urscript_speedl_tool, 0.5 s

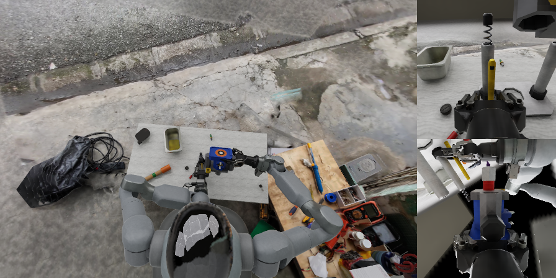R 86 1062 365, -97 -17 17, -6 -51 -86, 81. L -27 1299 396, -1 48 88, 100 0 1, 34. Camera 1553, 1 92 39, 100 -1 0

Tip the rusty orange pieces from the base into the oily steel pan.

speedl(in_tool([0.079, -0.007, -0.069, 0.21, -0.08, 0.68]), a=5) # right
rq_move(151) # right
speedl(in_tool([0.000, 0.000, 0.000, 0.00, 0.00, 0.00]), a=5) # left
rq_move(255) # left
